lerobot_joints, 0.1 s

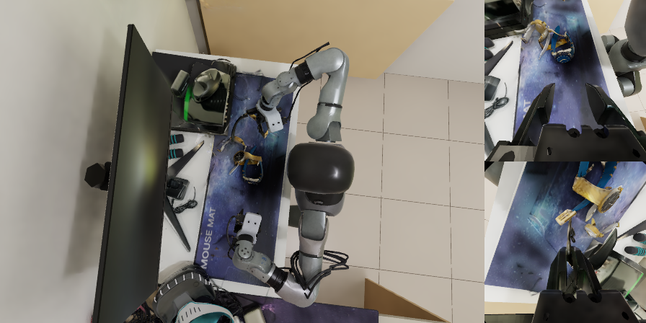R joints -59 -112 63 -34 12 -10 50, 193 -194 111, 12 24 -96, 83 51 23, 7. L joints 1 79 11 -29 -34 12 -74, 173 137 117, -2 -73 -68, -99 10 -8, 47. Camera 198 135 1058, 3 -18 -98, -99 -17 0
{"right_j1.pos": -59.4, "right_j2.pos": -111.6, "right_j3.pos": 62.8, "right_j4.pos": -33.9, "right_j5.pos": 11.6, "right_j6.pos": -9.5, "right_j7.pos": 50.0, "right_grip.pos": 9, "left_j1.pos": 0.8, "left_j2.pos": 78.6, "left_j3.pos": 10.9, "left_j4.pos": -29.0, "left_j5.pos": -33.6, "left_j6.pos": 12.0, "left_j7.pos": -73.7, "left_grip.pos": 57}

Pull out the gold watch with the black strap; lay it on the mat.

{"right_j1.pos": -56.5, "right_j2.pos": -114.9, "right_j3.pos": 66.4, "right_j4.pos": -32.1, "right_j5.pos": 7.2, "right_j6.pos": -14.2, "right_j7.pos": 43.2, "right_grip.pos": 0, "left_j1.pos": -12.5, "left_j2.pos": 80.0, "left_j3.pos": -2.6, "left_j4.pos": -30.0, "left_j5.pos": -28.2, "left_j6.pos": 9.3, "left_j7.pos": -74.4, "left_grip.pos": 56}
